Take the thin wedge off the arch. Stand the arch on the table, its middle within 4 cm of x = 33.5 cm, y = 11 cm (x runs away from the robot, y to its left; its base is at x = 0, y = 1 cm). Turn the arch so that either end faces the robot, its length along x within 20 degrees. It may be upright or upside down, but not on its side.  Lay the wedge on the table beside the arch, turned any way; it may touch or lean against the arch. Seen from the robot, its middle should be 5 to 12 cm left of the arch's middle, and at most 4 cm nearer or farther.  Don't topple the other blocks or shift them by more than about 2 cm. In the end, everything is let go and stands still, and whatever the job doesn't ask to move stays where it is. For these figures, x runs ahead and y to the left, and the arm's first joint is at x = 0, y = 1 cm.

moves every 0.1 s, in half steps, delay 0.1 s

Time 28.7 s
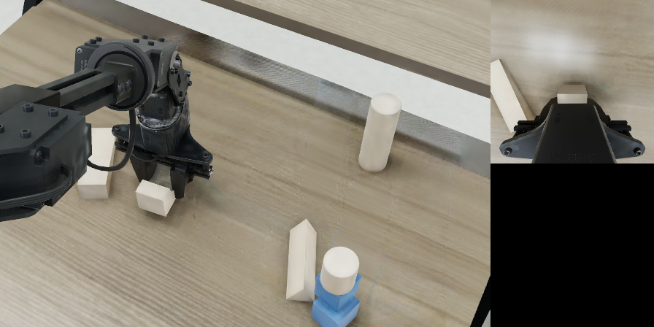C552 R476639350501600500407500537030

R498514500
R498514502
R500510500
hold
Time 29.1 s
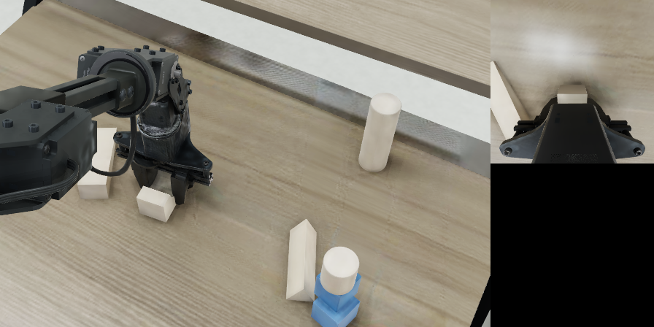C552 R476641350501600501407500537030

hold
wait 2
R500502500500498500516
R500502500500498500516
R498500500500500500513
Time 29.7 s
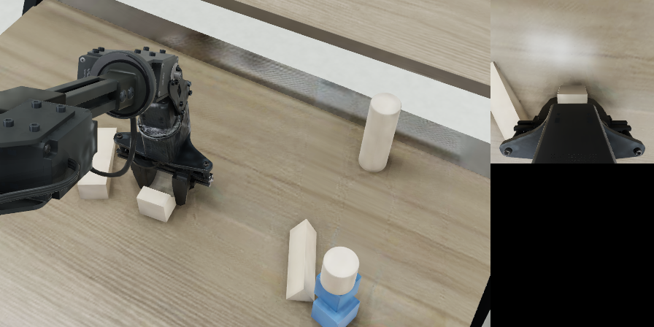C552 R476642350501600501407500537038

hold
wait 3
R502478498
R500458500
R502436500
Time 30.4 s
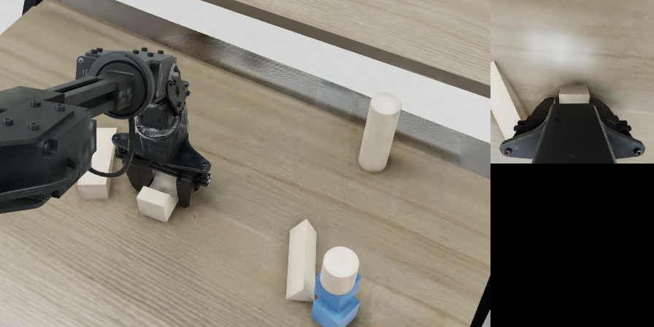C552 R476642350501600500407501537045

R502418502
R503420506
R505430507
R506456505
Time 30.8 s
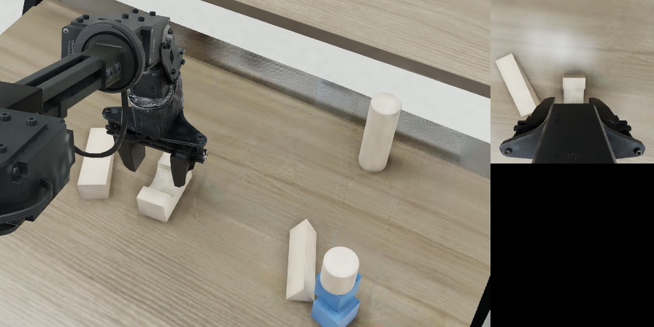C552 R475630349500600499407501536045

R504476504
R502488500
R504488500
R504488500
R504488500
R502488500
R504488500
R504488502
R504488500
R504488500
R502488500
R502488500
R502488500
R504488500
R504488500
R502488500
R502488500
R504490500
R504488500
R502488500
R502488500
R502488500
R504488500
R504488500
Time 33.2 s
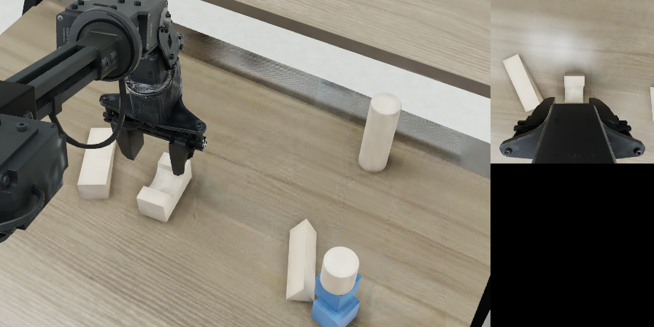C552 R475627350500600500407501536045

R502492502
R502492502
R502492502
R502492502
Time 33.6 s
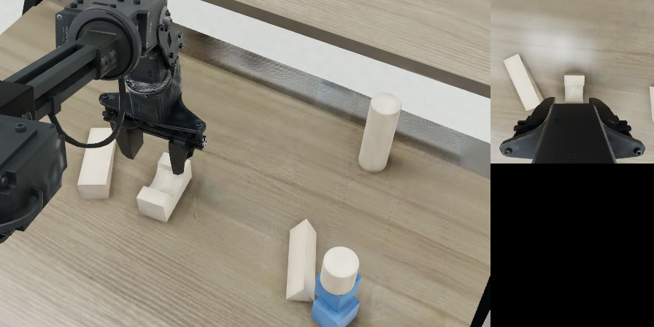C552 R475627350500600500407501536045

R502492500
R502494500
R502492502
R502492502
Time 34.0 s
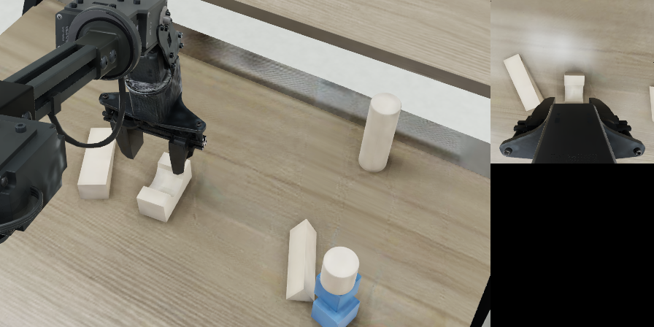C552 R475627350500600500407501536045

R502494500
R502492502
R502492500
R502492500
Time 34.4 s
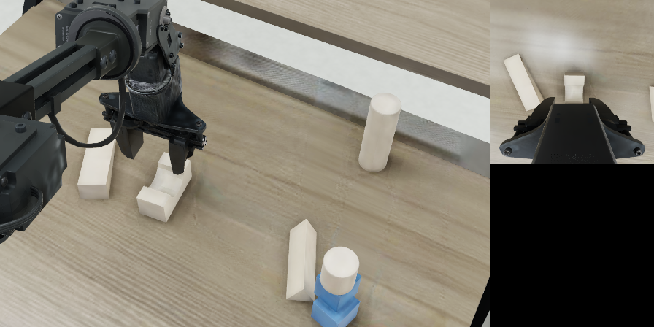C552 R475627350500600500407501536045

R502492502
done
